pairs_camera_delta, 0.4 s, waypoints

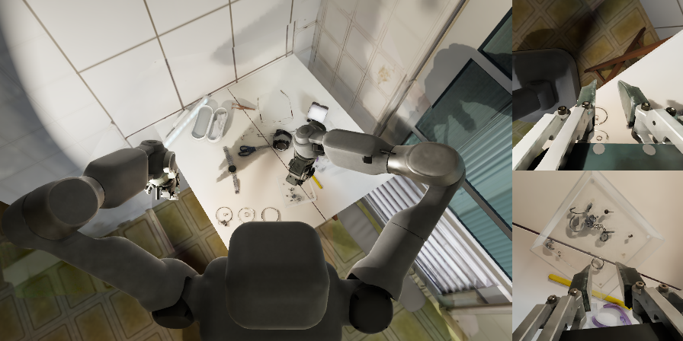R 158 32 1287, 0 39 92, -89 -42 18, 31. L -270 85 1182, 1 39 92, 12 -91 39, 26. Camera 1252, -1 -40 -92

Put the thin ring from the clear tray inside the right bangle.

R: position x=+11 y=-8 z=+3 rotation rx=+0.0 ry=+0.0 rz=+0.0 grip=+1 | L: position x=+0 y=+0 z=+0 grip=+1
